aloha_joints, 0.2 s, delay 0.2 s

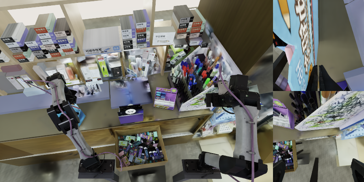R joints -12 74 90 -78 -7 -11, 277 -350 319, 49 1 -87, 1 -100 -1, 90. L joints 27 122 115 -86 2 -44, 355 484 158, -4 -6 -100, 94 -33 -2, 2. Camera -133 43 1016, 56 3 -83, 0 -100 -3
[0.470, 2.129, 2.000, -1.503, 0.037, -0.765, 0.02, -0.217, 1.284, 1.577, -1.360, -0.119, -0.192, 1.00]

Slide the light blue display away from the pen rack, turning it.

[0.609, 2.062, 1.902, -1.416, -0.005, -0.240, 0.00, -0.217, 1.284, 1.577, -1.360, -0.119, -0.192, 1.00]
